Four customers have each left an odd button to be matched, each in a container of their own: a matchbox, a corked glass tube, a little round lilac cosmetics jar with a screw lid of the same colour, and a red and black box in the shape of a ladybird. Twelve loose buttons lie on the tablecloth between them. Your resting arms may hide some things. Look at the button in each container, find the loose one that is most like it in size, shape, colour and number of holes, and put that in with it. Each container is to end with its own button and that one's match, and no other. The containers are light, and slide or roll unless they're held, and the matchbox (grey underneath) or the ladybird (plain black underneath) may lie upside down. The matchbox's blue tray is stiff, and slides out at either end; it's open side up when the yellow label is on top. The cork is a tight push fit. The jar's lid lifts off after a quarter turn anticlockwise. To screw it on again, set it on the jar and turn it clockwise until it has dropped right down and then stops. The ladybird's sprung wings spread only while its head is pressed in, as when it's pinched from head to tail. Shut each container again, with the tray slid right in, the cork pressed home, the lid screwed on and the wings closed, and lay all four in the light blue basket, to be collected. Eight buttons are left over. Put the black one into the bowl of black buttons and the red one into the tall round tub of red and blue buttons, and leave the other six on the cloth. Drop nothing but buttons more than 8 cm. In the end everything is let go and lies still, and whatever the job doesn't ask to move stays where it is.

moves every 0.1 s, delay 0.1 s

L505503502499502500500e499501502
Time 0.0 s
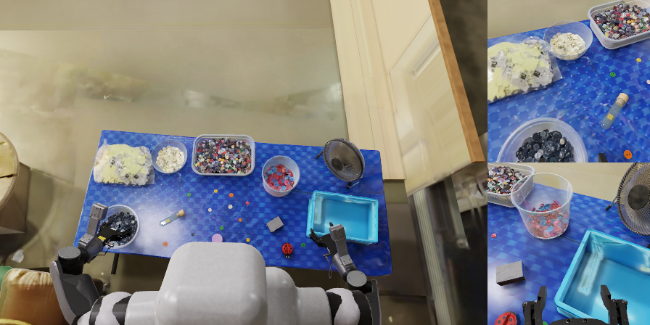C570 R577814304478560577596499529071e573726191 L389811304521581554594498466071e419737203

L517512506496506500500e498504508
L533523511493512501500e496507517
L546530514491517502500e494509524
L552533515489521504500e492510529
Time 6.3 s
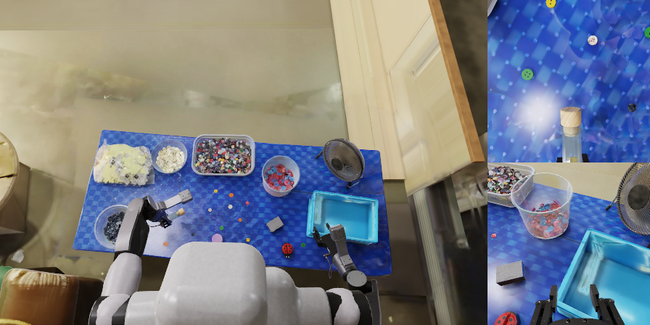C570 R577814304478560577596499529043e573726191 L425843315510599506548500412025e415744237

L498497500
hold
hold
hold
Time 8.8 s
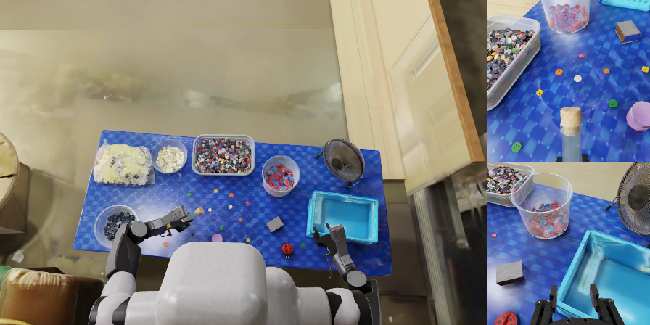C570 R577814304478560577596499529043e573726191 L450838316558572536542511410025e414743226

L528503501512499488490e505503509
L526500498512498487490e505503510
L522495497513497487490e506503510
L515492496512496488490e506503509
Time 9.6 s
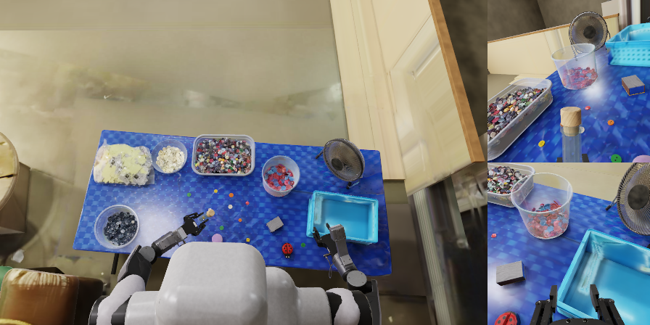C570 R577814304478560577596499529043e573726191 L465832316572532562557524421025e419745233

L500498499e501500503
hold
hold
hold
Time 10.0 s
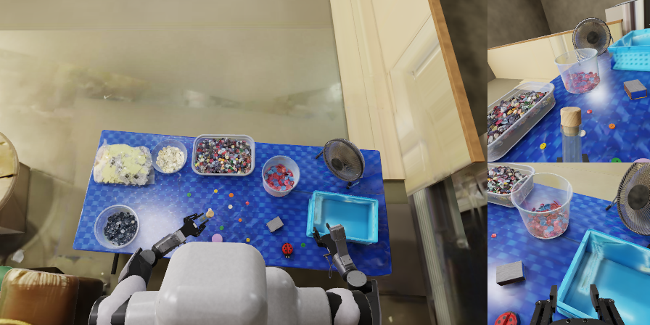C570 R577814304478560577596499529043e573727191 L465832316572530563558525422025e419745234

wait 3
R492503502499499501500e499502502
R471510506497495504500e497509509
R441518512494489507500e494518518
R413520518491483509500e491526529
R392516522490478510500e488531539
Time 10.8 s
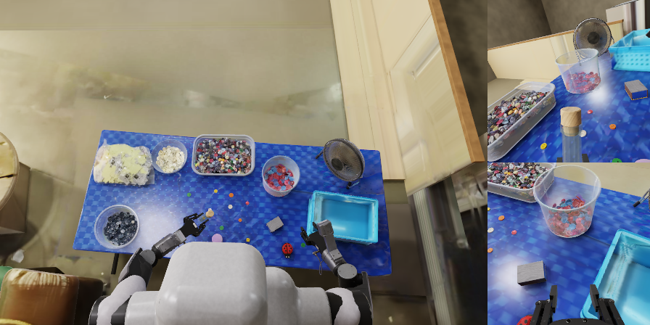C570 R555822306462565565590510542043e571733198 L465832316572529563558525422025e419745234

R381507523490474509500e486533548
R378498519490471506500e484531556
R384488515491469502500e483527562
R396481511492469498500e482521566
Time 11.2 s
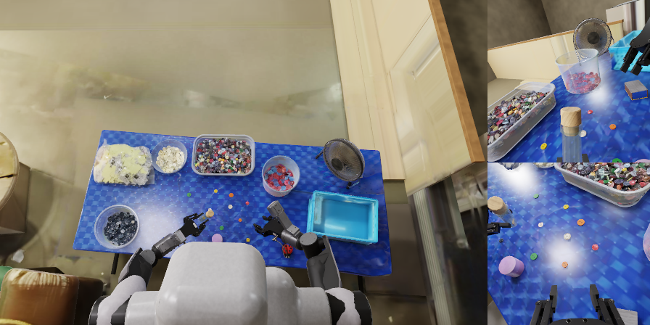C570 R513824311438570536569526568043e566743215 L465832316572529563558525422025e419745234

R414476509494471493500e483514568
R433474509497474489500e484507567
R452475510499478487500e485501562
R467478511501482486500e486496555
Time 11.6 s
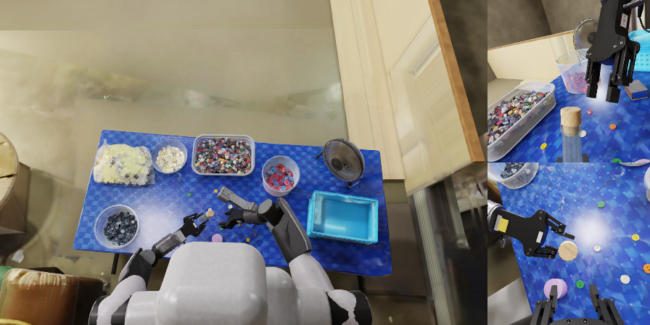C570 R479816312442581501539527588043e559748243 L465832316572529563558525422025e419745234

R479481512502487487500e488494546
R487485511503491490500e492493534
R494490508502495494500e495495520
R498496504501498498500e498498508
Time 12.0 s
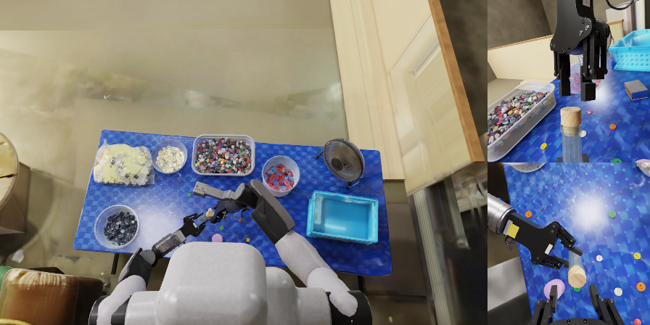C570 R474811315454589495530520593043e556747257 L465832316572529563558525422025e419745234

R499499501
hold
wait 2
R497506500
R495511500
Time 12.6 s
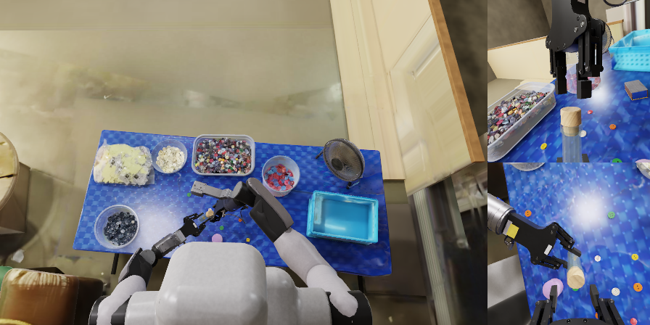C570 R473811316455589496530519594043e555746258 L465832316572529563558525422025e419745234

R494512499
R495510499
R496507499
R497506499
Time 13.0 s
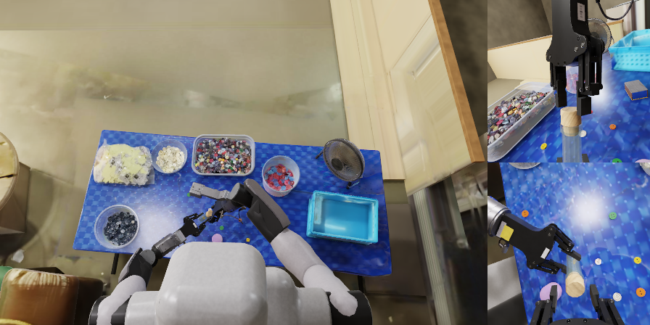C570 R472815316455589496529519594043e553746258 L465832316572529563558525422025e419745234

R497505499
R497505499
R497505500e501499505
R497505500e502498505
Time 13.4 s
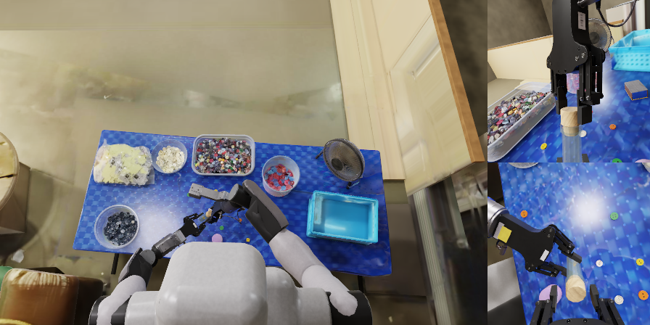C570 R470817315454589495530520593043e552746258 L465832316572529563558525422025e419745234

R501504501
R501502500
hold
hold
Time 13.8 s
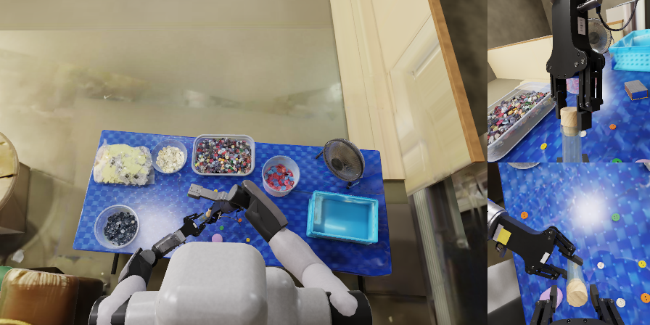C570 R470818316455589495529520593043e552746259 L465832316572529563558525422025e419745234

hold
R501500500500500499460
R501500500500500499460
R500500500500500500472
R499500499499500500476
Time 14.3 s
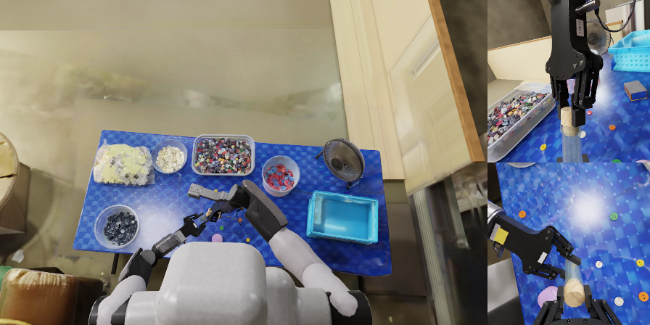C570 R470818316456590496530519594026e552746259 L465832316572529563558525422025e419745234

R499500499499500500476
R500500499500500500476
R502496499
R503491499
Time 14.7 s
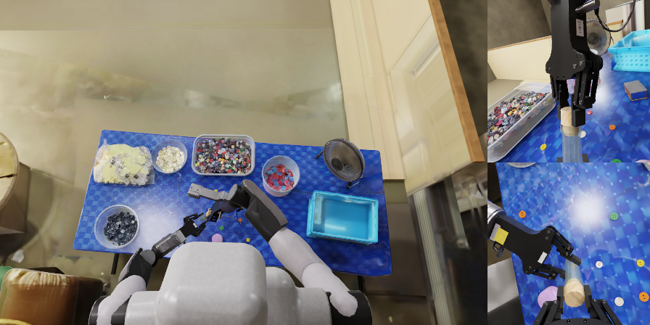C570 R470818316456590496530519594026e552746259 L465832316572529563558525422025e419745234

R504489499
R504489499 L499502499
R506487500 L499500500
R508485501
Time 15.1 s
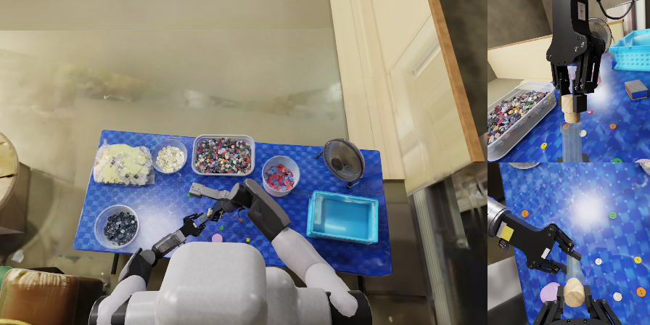C570 R472813316456590495530519593026e555746259 L464832316572529563558525423025e419745234

R505491502
R501497501
hold
hold
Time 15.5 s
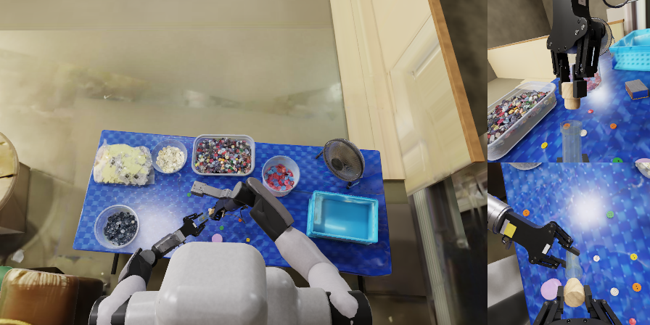C570 R474811316456590496530519594026e558745259 L464832316572529563558525423025e419745234

R530521506500503492490e507500499
R602563516501509474490e521499495
R588553513500508478490e518499495
R612553505499509474490e522498494
R610544504500507474490e520497494
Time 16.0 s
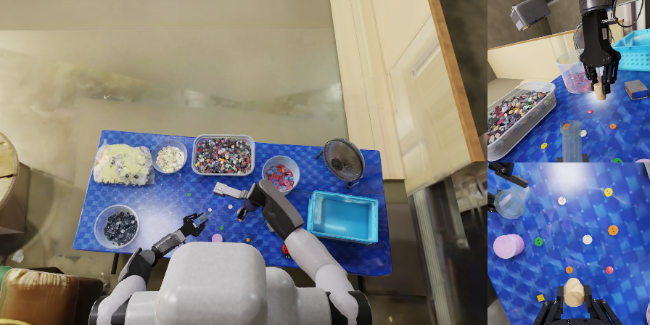C570 R504829321482598500542508591026e563745258 L464832316572529563558525422025e419745234

R574528498499506484490e515498495
R515505498500502497490
hold
hold
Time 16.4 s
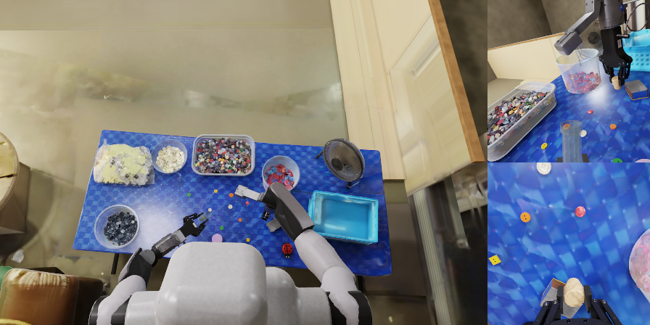C570 R528838321500600500548500588026e567745257 L464832316572529563558525422025e419745234

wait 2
R500507500
R500513500
R498513498
R498510499
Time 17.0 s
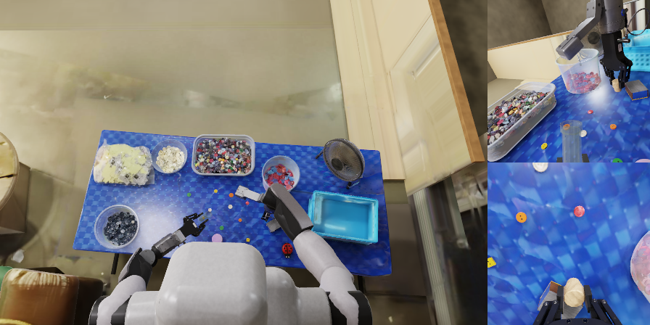C570 R528842321501600500548499588026e565745257 L464832316572529563558525422025e419745234

R498508499
R499507500
R498505500
R498505501
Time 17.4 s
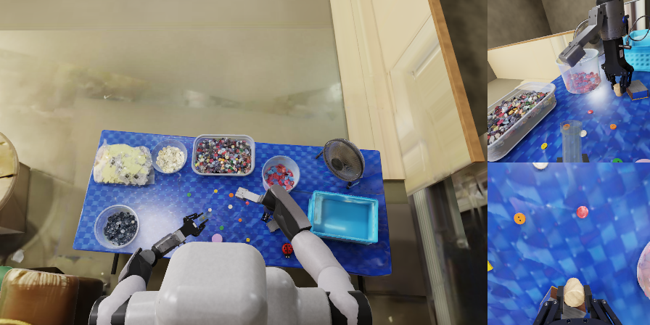C570 R528845321501600500548500588026e564745257 L464832316572529563558525422025e419745234

R498505501
R499505501
R499503501e493502498
R498501501e494502498
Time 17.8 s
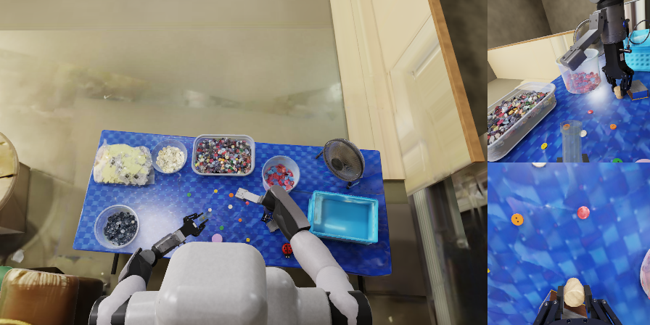C570 R529847322501600501548499588026e562746257 L464832316572529563558525422025e419745234

R496501498
R498501498
hold
hold
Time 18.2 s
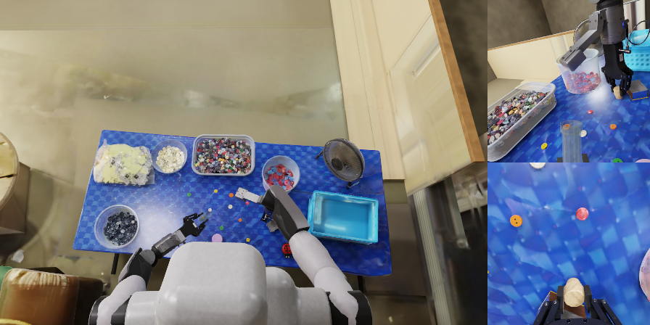C570 R528847321500600500548500588026e561746257 L464832316572529563558525422025e419745234

hold
hold
R500500500499500500518
R500500500500500500518
R500499502500500500515
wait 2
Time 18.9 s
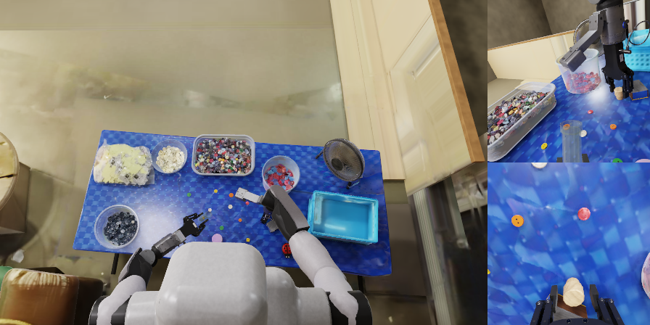C570 R528847321500600499548500588042e561746257 L464832316572529563558525422025e419745234

hold
hold
R499482500
R500466500
R503476503
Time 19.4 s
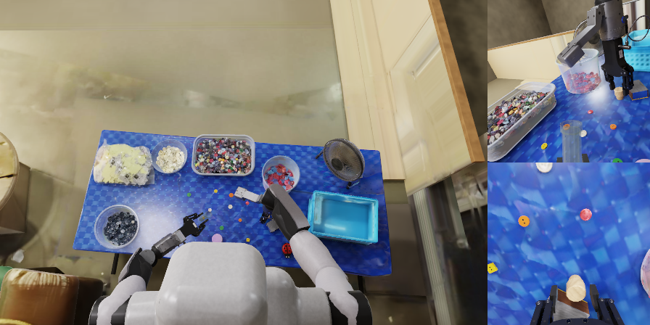C570 R527840321499600499548502587042e563745257 L464832316572529563558525422025e419745234

R503493502
R502500499
R502500500
R502500500
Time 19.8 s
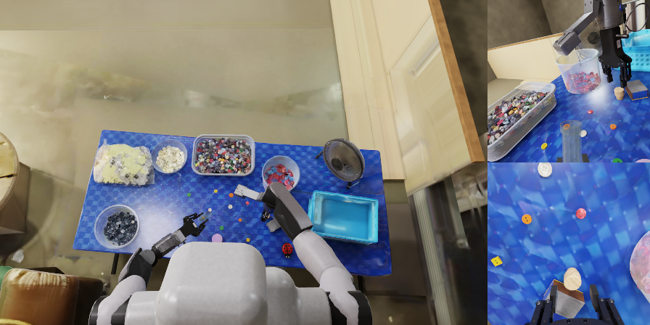C570 R527838321500600499548501588042e566745256 L464832316572529563558525422025e419745234

R502500500
R502500500
R502500500
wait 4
R496501494501496501500e503501495
R483501479502487503500e509501485
R467500458503477506500e515501474
R457498441503473509500e519500468
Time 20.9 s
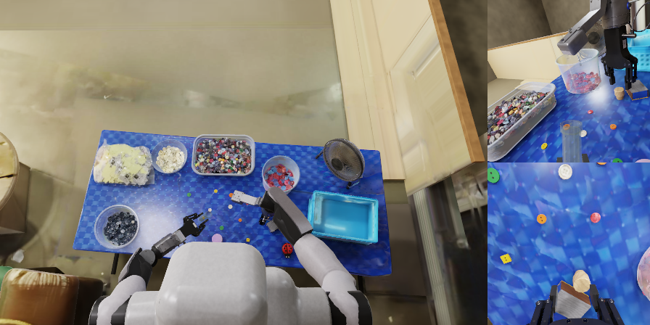C570 R522838316497600502536500593042e568745253 L464832316572529563558525422025e419745234

R457496436501475510500e518499469
R470495451500483508500e513498479
R488497478500493504500e506499490
R498500495
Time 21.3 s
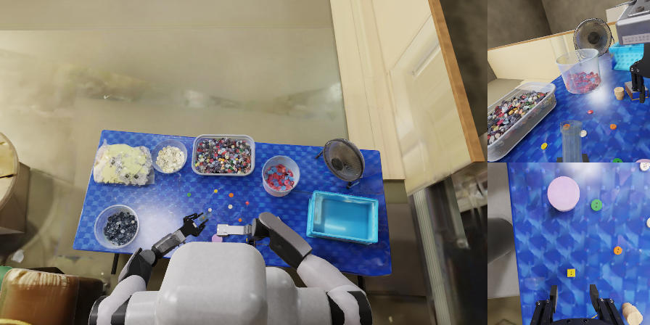C570 R508836296485599501508500600042e574745243 L464832316572529563558525422025e419745234

hold
hold
hold
R500512501500500500483
R500521502500500500483
